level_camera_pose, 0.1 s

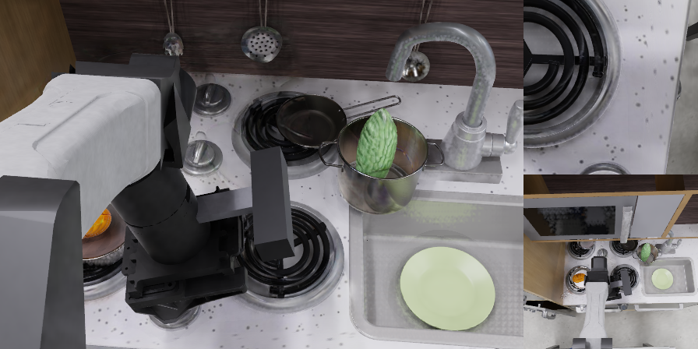R -89 579 300, 26 97 -2, 4 -3 -100, 42. Camera 607, 0 80 61, 100 0 0
R478645325526597498504497400042

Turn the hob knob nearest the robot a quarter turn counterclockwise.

R478645325526597498504497400040
